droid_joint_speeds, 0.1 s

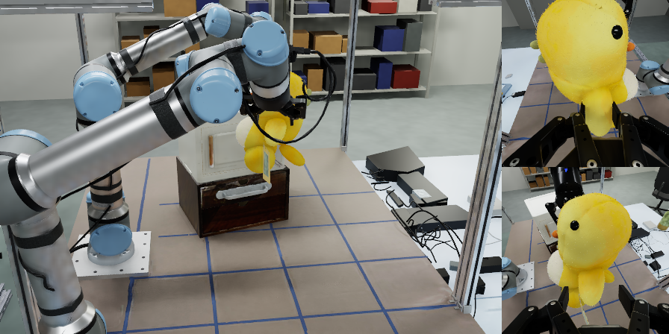R joints 90 -97 71 -78 -46 -68, 457 -61 606, 19 69 -70, 96 -29 -2, 74. L joints -80 -91 -65 -131 37 -247, 473 102 573, -6 -82 -57, -100 8 -2, 41. Camera 256 -1149 988, 12 90 -41, 99 -13 0

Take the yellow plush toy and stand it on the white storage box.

[-0.04, 0.00, -0.05, 0.08, 0.01, -0.05, 0.15, 0.00, 0.00, 0.00, 0.00, 0.00, 0.00, 0.99]
